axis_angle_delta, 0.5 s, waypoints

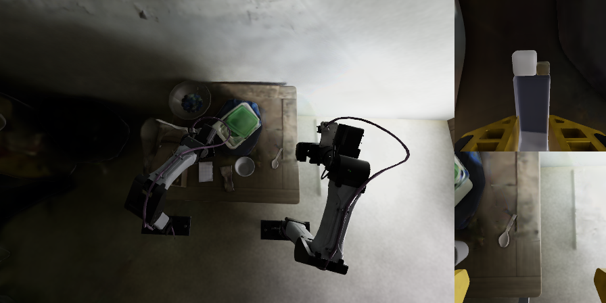R 280 -304 303, 46 0 -89, -1 -100 0, 94. L 326 110 52, 23 1 -97, 24 -97 5, 21. Camera 59 -27 1050, 26 3 -96, 4 -100 -2

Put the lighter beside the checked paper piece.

right position: 0.0 0.0 0.0
left position: 0.4 0.0 -2.8; rotation: 0.74 0.57 0.36 3.9; gripper: 1.5
